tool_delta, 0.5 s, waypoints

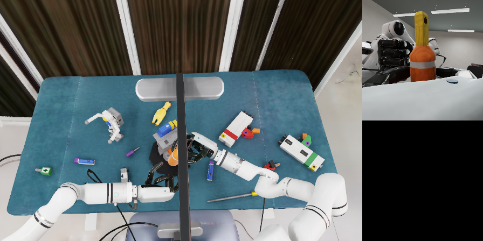R -17 878 365, -75 -38 -55, -52 -18 83, 36, tips -10 96 123, -26 125 149, -24 69 86, -40 74 74, -55 78 62. L -42 896 327, 36 27 89, 87 24 -43, 55, tips -11 86 131, 2 134 152, 10 72 83, 28 75 80, 45 79 71. Camera 1238, -1 87 49, 100 1 0

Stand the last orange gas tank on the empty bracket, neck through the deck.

R500500500500500500464t500500500i500500500 L502501542500501503508t500500500i500500500
